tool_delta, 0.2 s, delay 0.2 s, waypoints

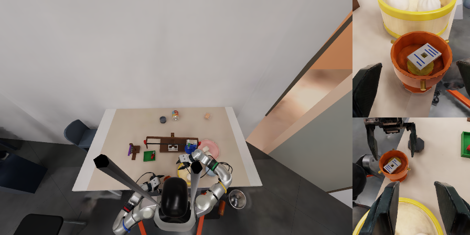R 12 912 309, -75 61 -23, -30 0 95, 38. L -78 1007 229, 84 40 36, 40 -1 -92, 80. Camera 1077, 0 78 63, 100 0 0

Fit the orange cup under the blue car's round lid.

R501500500500500500499 L497500511500499502501
